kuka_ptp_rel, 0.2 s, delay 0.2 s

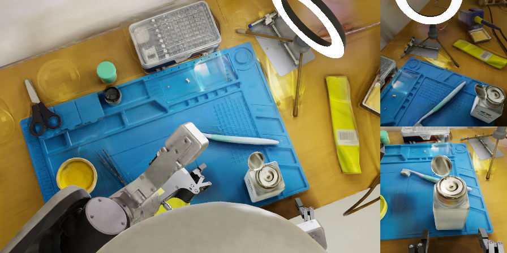R joints -80 -9 -8 -126 -10 -14 -6, 161 -188 63, 87 -6 -49, -6 -100 0, 69. L joints -24 30 60 -124 -39 61 3, 282 -78 130, 27 -65 -71, -92 -39 0, 20. Camera 110 -8 1107, 23 -9 -97, -36 -93 0

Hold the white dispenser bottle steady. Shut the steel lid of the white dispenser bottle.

R: PTP_REL {A1 2.98, A2 2.49, A3 -0.65, A4 0.05, A5 1.59, A6 2.88, A7 -2.43}
L: GRIP(20.4)
